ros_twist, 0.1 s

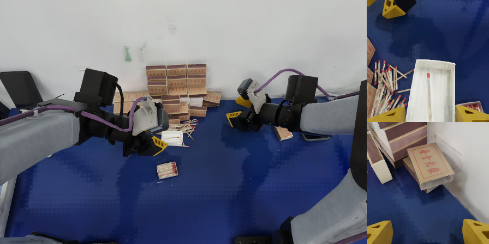R 368 -177 34, 50 68 -53, 81 -58 2, 52. L 257 29 95, 4 -81 -58, -100 -6 2, 32. Camera 30 -2 604, 46 -4 -89, -4 -100 2

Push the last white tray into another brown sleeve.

right_twist: {linear: {x: 0.008, y: 0.028, z: -0.009}, angular: {x: 0.00, y: 0.02, z: 0.02}}
right_gripper: {position: 0.052}
left_twist: {linear: {x: 0.000, y: 0.000, z: 0.000}, angular: {x: 0.00, y: 0.00, z: 0.00}}
left_gripper: {position: 0.026}
